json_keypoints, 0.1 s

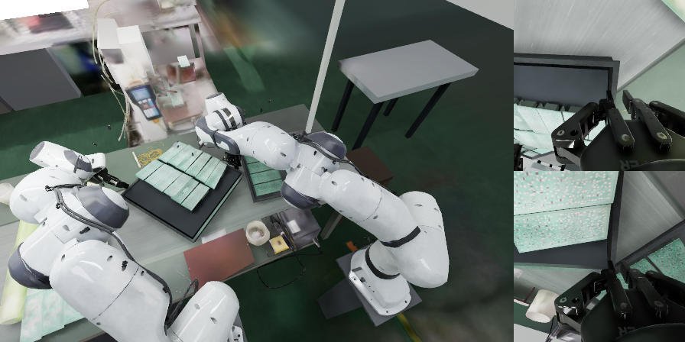R 607 7 77, -30 -11 -95, 61 -79 -11, 17. L 695 508 77, 9 -36 -93, 78 60 -16, 23. Camera -52 179 956, 55 -22 -81, -38 -93 0
{"right": {"points": [643.0, 19.5, 190.7, 595.4, 21.5, 79.0, 618.1, -7.9, 75.0]}, "left": {"points": [684.2, 551.1, 188.7, 712.0, 520.9, 73.9, 678.4, 495.0, 80.7]}}

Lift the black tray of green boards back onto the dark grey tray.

{"right": {"points": [642.5, 20.9, 182.4, 595.0, 23.7, 70.6, 618.2, -6.3, 66.5]}, "left": {"points": [682.3, 550.3, 180.1, 710.5, 520.3, 65.4, 677.1, 494.4, 72.0]}}
